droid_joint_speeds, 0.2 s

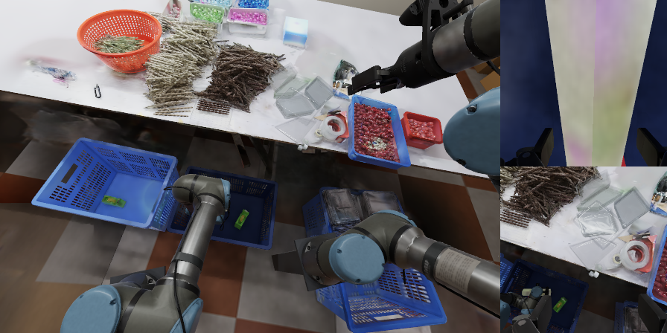R joints -73 -53 -112 -79 84 15, 366 -365 421, 47 2 -88, 0 -100 -2, 88. L joints -110 -205 -64 -7 111 70, 414 110 -666, 0 34 -94, -100 2 0, 86. Camera 50 13 739, 42 -16 -89, -19 -98 9

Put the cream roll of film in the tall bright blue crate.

[0.00, 0.00, 0.00, 0.00, 0.00, 0.00, 0.00, 0.01, 0.05, -0.07, 0.03, -0.02, 0.04, 0.49]
